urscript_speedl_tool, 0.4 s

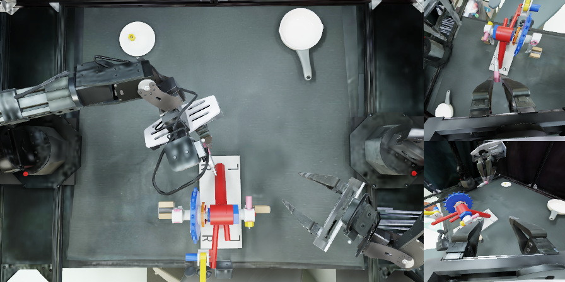R 167 624 -65, -80 35 50, 55 9 83, 60. L -24 624 25, 38 79 -47, -89 18 -41, 13. Camera 832, -1 100 6, 100 1 0

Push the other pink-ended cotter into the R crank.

speedl(in_tool([-0.160, -0.099, 0.006, 0.39, -0.32, -1.08]), a=5) # right
rq_move(2) # right
speedl(in_tool([0.004, 0.157, 0.093, -0.64, -0.21, 0.51]), a=5) # left
rq_move(255) # left
